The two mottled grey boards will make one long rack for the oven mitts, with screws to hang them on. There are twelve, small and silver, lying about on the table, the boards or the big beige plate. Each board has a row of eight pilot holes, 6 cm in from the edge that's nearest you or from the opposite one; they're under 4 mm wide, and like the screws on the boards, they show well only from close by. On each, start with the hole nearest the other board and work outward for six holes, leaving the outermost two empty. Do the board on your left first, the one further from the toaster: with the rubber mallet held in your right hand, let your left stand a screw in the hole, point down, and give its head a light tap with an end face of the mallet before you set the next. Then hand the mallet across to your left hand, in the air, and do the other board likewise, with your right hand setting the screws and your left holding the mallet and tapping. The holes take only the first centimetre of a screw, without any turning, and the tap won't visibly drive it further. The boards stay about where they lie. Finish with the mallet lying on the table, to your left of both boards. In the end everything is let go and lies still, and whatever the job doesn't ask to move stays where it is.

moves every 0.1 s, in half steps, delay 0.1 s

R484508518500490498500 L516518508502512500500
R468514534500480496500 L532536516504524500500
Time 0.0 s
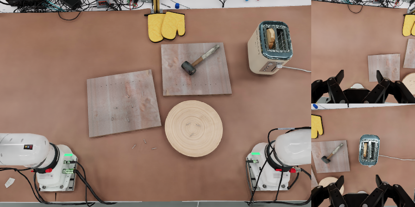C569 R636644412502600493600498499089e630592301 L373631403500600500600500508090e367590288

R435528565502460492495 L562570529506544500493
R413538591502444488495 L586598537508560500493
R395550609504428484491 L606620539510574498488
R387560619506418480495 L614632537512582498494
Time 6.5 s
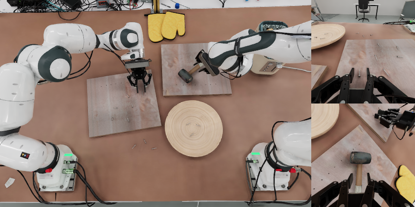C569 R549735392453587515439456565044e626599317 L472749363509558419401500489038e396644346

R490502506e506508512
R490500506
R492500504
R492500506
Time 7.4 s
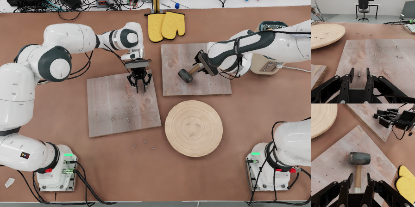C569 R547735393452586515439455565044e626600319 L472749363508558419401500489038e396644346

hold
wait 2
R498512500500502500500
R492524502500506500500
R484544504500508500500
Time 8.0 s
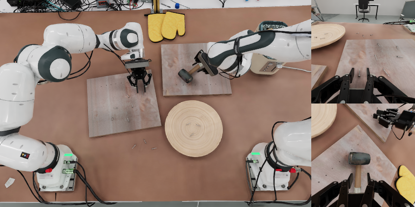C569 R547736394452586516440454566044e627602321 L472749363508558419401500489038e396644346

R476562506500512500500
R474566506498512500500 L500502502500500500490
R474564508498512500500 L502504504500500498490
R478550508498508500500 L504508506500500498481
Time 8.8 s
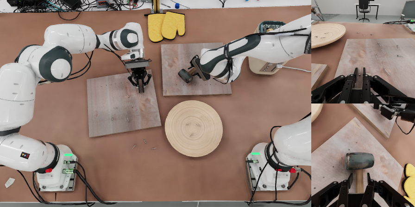C569 R543748395452586519445454570044e625610332 L472750363509557419401500489018e396646346

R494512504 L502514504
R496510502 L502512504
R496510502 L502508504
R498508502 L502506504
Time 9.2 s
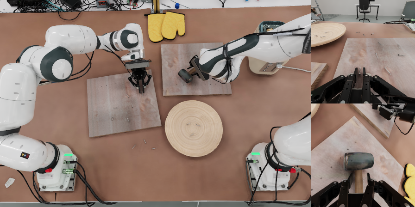C569 R542749395452586519445454570044e624611333 L472752363509557418401500488018e396647347

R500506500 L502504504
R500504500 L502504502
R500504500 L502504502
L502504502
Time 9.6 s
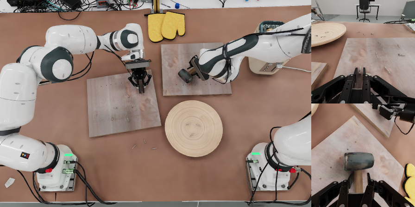C569 R542750395453586519445454570044e624612333 L472752364510557418401500488018e397647347

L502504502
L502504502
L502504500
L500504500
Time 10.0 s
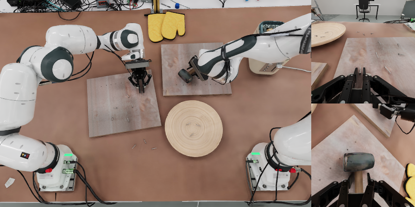C569 R541750395453586519445455570044e623612333 L472752364509557419401500489018e397647347

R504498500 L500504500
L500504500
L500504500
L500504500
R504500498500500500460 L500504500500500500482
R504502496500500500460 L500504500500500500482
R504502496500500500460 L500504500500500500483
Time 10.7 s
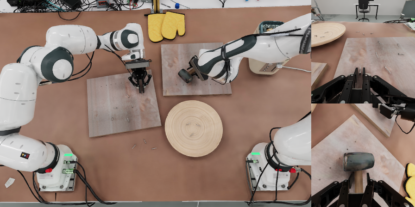C569 R542750395453586519445455570024e623612333 L472752364509557419401501490006e397647347

R504502496500500500476 L500504500500498500494
R504494496500500500475 L500488500500498500494
R504484494500500500475 L500472500500498500494
R504478494 L500456500
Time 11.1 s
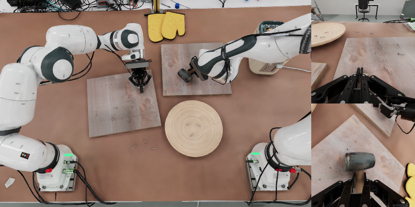C569 R542750395453586519445455570025e623612333 L472752364509557419401501490006e397647346

R506472494 L500440500
R504466494 L500434500500496504494
R504460494 L498430498500492510494
R502454492 L494430498502484520494
R502450490 L494430496502478528494
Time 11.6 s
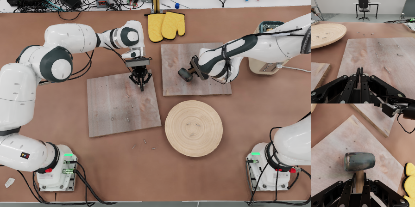C569 R542748396453586520445454570025e623610332 L473748366509559420401499488006e397645346

R504444488 L492430494500470536494
R504440488 L490430492500466542494
R504438488498502498490 L488432492500460548494
R504438490496504496490 L486432490498456550494
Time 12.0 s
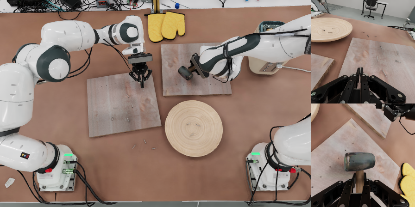C569 R542743396453586519445454570025e622607327 L473743369509563422405482475006e397641344

R498434490490514488490 L488430490498450554494
R494432492484524480490 L488430492497446556494
R482428494478534476490 L488430494497440560494
R476428496482530480490 L490440488498454544494
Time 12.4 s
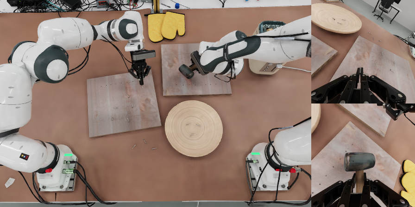C569 R542738395462591516449465579025e617602319 L473738371509566425421459454006e397636342

R470428498476538478490 L490442488498452546494
R472438504464546476490 L490444490498442552494
R474446510452556472490 L490442494497430562494
R466448516444562475490 L490444498497422566494
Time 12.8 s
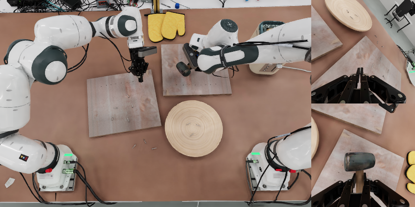C569 R539730392478597506465486593025e610599312 L472734373509569428447442438006e398632339

R456452520442562479490 L490444500499418568494
R450464524438562487490 L490450500499416568494
R444478523434562491490 L490456500499414568494
R436488521430562503490 L492462498499412566494
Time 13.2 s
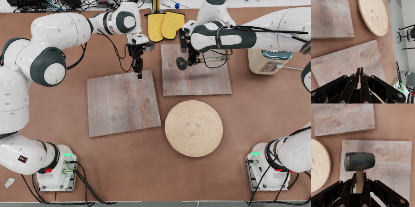C569 R537722393487598483499517599025e608603317 L471730376510574433496433426006e399628336

R430490519426562511490 L492468498499410564494
R428488517426560521490 L490472498499410560494
R428486517426560527490 L490476498499410558494
R428484515432556533490 L488480496499412556494
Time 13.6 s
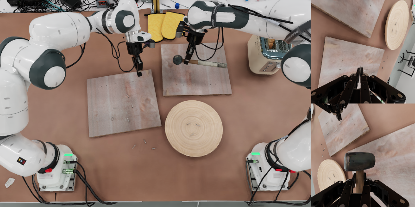C569 R531722394474586457528550582025e606613329 L470730380511579439547442433006e401625333

R428480513436554539490 L488482496498412554494
R430480509444548541490 L490488494498414550494
R434476507450544542490 L490490496498414546494
R442474505458536540490 L490494494498416544494
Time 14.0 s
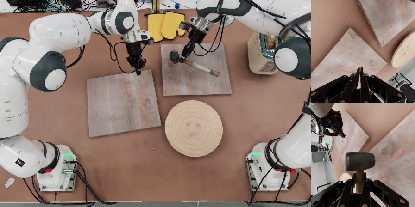C569 R525724395449567446538574555025e609621338 L469732382510583445582462458006e402623331

R446472504466530538490 L490496494498418542494
R454472502474524534490 L490496492498422538494
R458472500480520530490 L492496492498426534494
R466470498486512524490 L492496490498430528494
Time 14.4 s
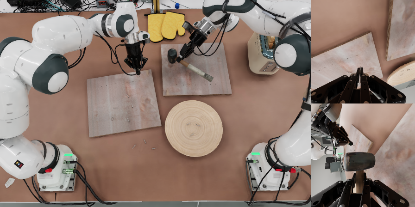C569 R521724396435552445536585538025e612625342 L468736385510586450598482489006e404623329

R470470500492508520490 L492496490498434526494
R472468500496504516490 L492500488496442522494
R474468500498504516490 L492502486496448518494
R474470500498504516490 L494510486496458512494
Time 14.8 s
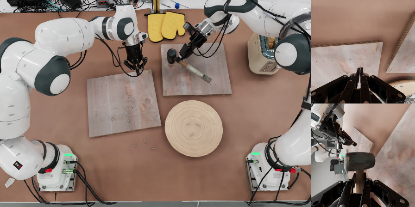C569 R521724396433550445535587536025e613626343 L467740386510588453599496514006e405623328

R476470502498504514490 L496518486496466508494
R482476502498502512490 L498524486496474504494
R492484500500500510490 L500526486496478500494
R498490500500498506490 L502522488496482498494
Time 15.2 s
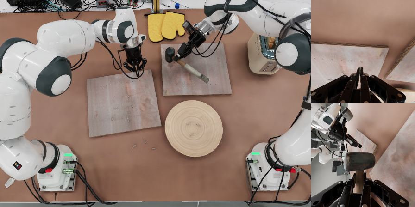C569 R518721396429546446532589534025e613626343 L466744386510588454598500522006e406623328

R500496500 L504514488496484498494
L504502488496486498494
L504492488496486498494
L506486490496486496494
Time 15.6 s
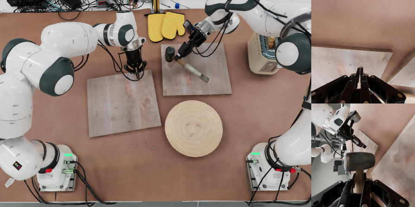C569 R518720396429545446530589534025e613626343 L466748385510588454597501523006e407625329

L506484490496486496494
L506484490496486496494
L506484492496486496494
L502486492498488498494
L496488492498492500494
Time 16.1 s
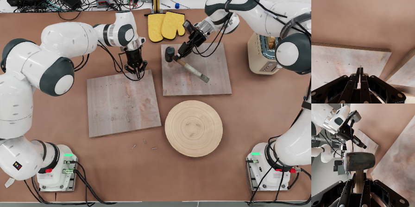C569 R518720396429545446530589534025e613626343 L467748385513587453596500527006e407625329

L496488490
L496488492
L498490494
L498494496
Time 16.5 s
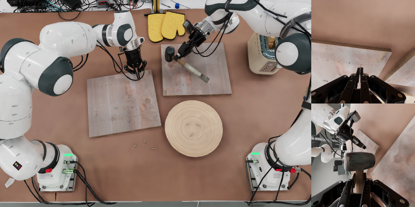C569 R518720396429544446530589534025e613626343 L467746384514587453596500529006e406624329

hold
hold
L502504502
L502504502
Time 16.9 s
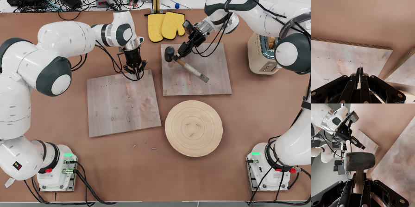C569 R517720396429544446530589534025e613626343 L467746384514587453596500529006e406623328

L502504502
L500504504
L500504504
L500504504
L500504504
L500504504
L502506504
L506510504
L506512504
L506512504
L506512504
L508510504
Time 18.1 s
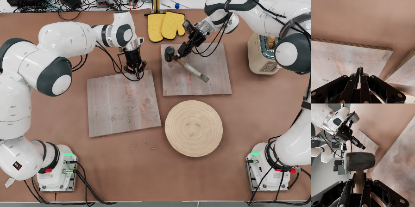C569 R518720396429545446530589534025e613626343 L467747384514587453596500529006e406623328

L508506504
L508506504
L508504504
L508504504
L508504504
L506504504
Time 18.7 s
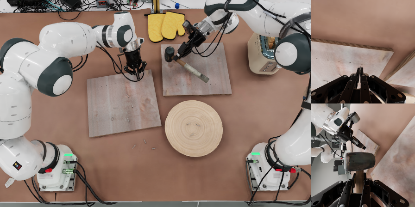C569 R517720396429545446530589534025e613626343 L467748384514587453596500529006e406624329

L506504504
L504504502
hold
hold
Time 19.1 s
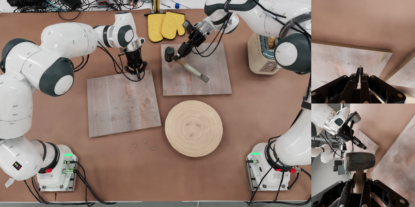C569 R518720396429545446530589534025e613626343 L468749384514587453596500529006e407625329

hold
hold
L498498498
hold
hold
L498500498
hold
hold
hold
L498502498
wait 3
L498504498
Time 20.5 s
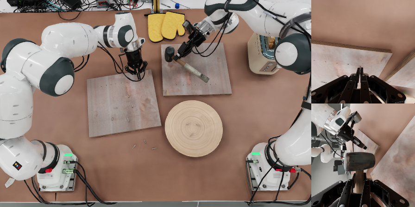C569 R518720396429545446530589534025e613626343 L468749384514587453596500529006e407625329

L498504498
L498504498
hold
L500502500
L500504500
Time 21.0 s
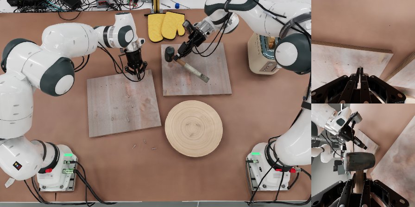C569 R518720396429545446530589534025e613626343 L468749384514587453596500529006e407625329

L500506500
L500510500
L500512500
L500514500
L500516500
L500514500
L500510500
L500508500
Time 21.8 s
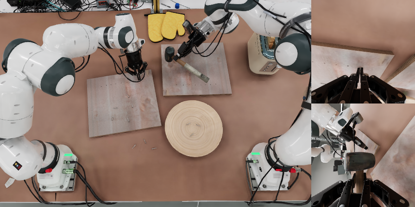C569 R518720396429545446530589534025e613626343 L468751384514587453596501529006e407626330

L500506500
L500506500
L500504500
hold
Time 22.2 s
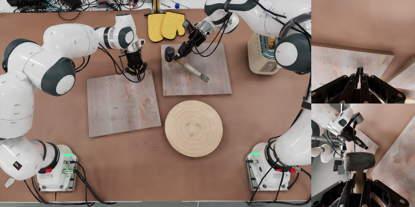C569 R518720396429545446530589534025e613626343 L468751384514587453596500529006e407626330

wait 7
L500500500
L500496500
L500494500500500500514
L500490500500500500512
L500474500500500500512
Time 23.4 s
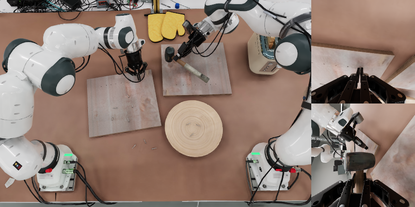C569 R518720396429545445530589534025e613626343 L468751384514587453596500528017e407626330

L500456500
L502436502
L502418502
L500408500
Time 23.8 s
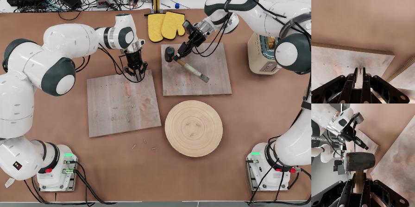C569 R518720396429545445530589534025e613626343 L468750384514587453596500528018e407625329

L498406500
L488416486502498508500
L478426474502498518500
R480504490 L456432446504496538500
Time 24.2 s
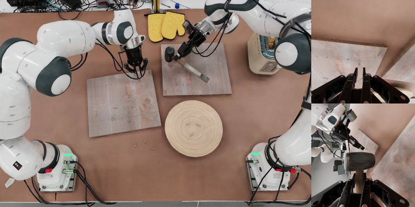C569 R518720396429545446530589534025e613626343 L469742384515587453596499528018e406622327

R462508482 L439432419507496556500
R426514465 L421430399515496574506
R394520453 L409428389525496584506
R368524445 L401430395539494586507
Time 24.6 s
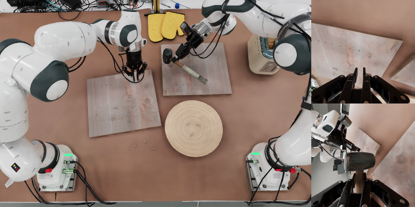C569 R512722392431546445530589535025e610626342 L462737373489589455592526529024e408617320

R355526441 L397436407549496586500
R351530443498506504490 L401446427561496577505
R350534447498508506490 L406456447571500569500
R364536457496508506490 L420466467584502555506
